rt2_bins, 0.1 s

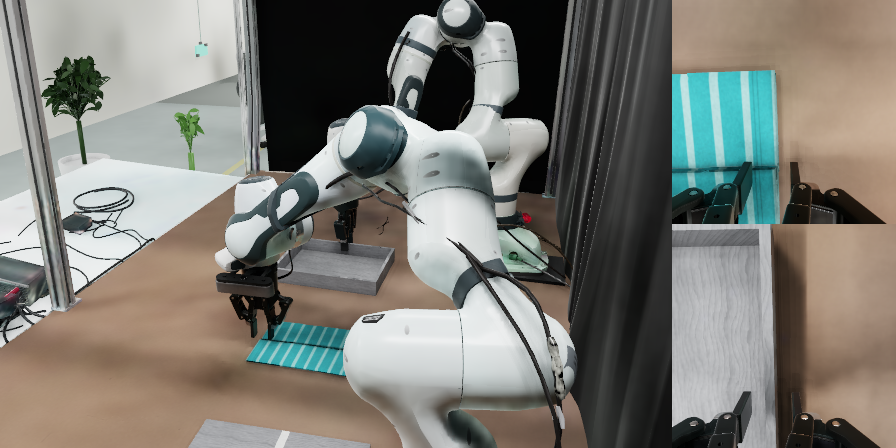R 398 -474 36, -4 0 -100, -3 -100 0, 37. L 454 28 24, -1 1 -100, 100 1 -1, 35. Camera -39 1166 758, 26 -90 -36, -96 -27 0

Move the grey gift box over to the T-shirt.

0 128 128 126 128 128 128 147 128 128 125 128 128 128 154
